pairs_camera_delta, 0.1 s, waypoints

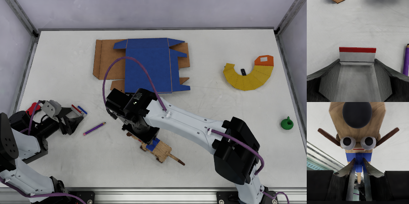R -12 127 790, -4 41 91, 58 -74 35, 12. L -305 45 914, 63 -58 52, 77 55 -32, 58. Camera 869, -1 -42 -91

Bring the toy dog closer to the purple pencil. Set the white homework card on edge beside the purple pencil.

R: position x=+3 y=-2 z=+3 rotation rx=+0.4 ry=+0.9 rz=-0.5 grip=-12 | L: position x=-4 y=-9 z=-4 rotation rx=+2.3 ry=-0.9 rz=+0.9 grip=+24
